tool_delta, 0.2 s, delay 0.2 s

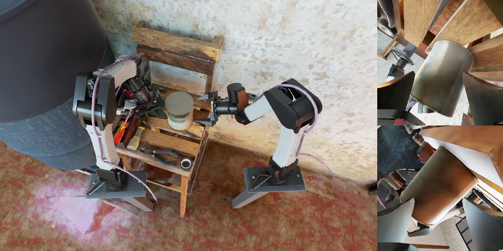R 31 796 481, -89 39 23, 10 67 -74, 87. L -107 785 466, 41 84 -36, -13 44 89, 87. Camera 868, 0 89 45, 100 0 0

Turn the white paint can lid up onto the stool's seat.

R500488503503502498500 L491502495497500502500
